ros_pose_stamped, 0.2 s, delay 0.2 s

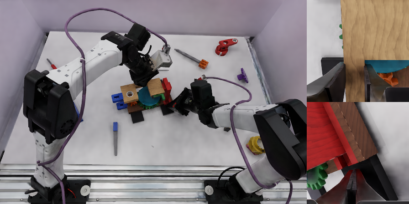R 335 -91 24, 58 48 -66, -25 -67 -70, 0. L 397 19 105, 13 -46 -88, -96 -28 1, 18. Camera -2 3 704, 46 -3 -89, 0 -100 3
right_pose: {position: {x: 0.3352, y: -0.0905, z: 0.0241}, orientation: {x: -0.881, y: 0.232, z: -0.240, w: 0.336}}
right_gripper: {position: 0.0000}
left_pose: {position: {x: 0.3969, y: 0.0194, z: 0.1052}, orientation: {x: 0.777, y: -0.579, z: 0.196, w: 0.152}}
left_gripper: {position: 0.0179}

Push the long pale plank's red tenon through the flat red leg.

right_pose: {position: {x: 0.3254, y: -0.0939, z: 0.0128}, orientation: {x: -0.892, y: 0.231, z: -0.222, w: 0.317}}
left_pose: {position: {x: 0.3999, y: 0.0098, z: 0.1052}, orientation: {x: 0.776, y: -0.579, z: 0.199, w: 0.151}}
left_gripper: {position: 0.0000}
